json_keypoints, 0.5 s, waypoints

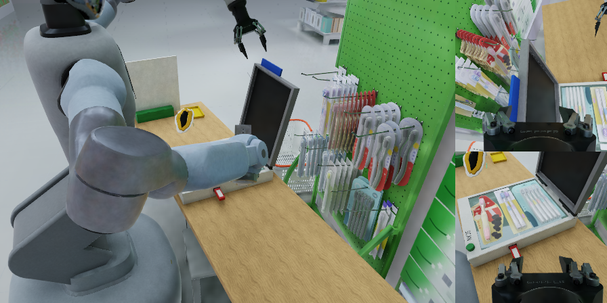R 360 -204 620, 32 62 -72, 88 -47 -1, 59. L 601 128 871, 17 -53 -83, -98 3 -22, 77. Camera -36 -909 1229, 38 75 -54, 89 -45 0
{"right": {"points": [321.6, -278.4, 706.4, 325.2, -186.0, 620.4, 394.9, -222.8, 619.9]}, "left": {"points": [580.7, 192.1, 970.4, 553.4, 129.8, 860.3, 648.3, 126.9, 881.4]}}

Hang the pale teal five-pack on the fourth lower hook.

{"right": {"points": [322.0, -278.5, 707.5, 325.3, -186.3, 621.1, 395.6, -223.4, 620.7]}, "left": {"points": [497.0, 118.2, 882.2, 454.6, 78.3, 764.7, 559.3, 71.0, 777.0]}}
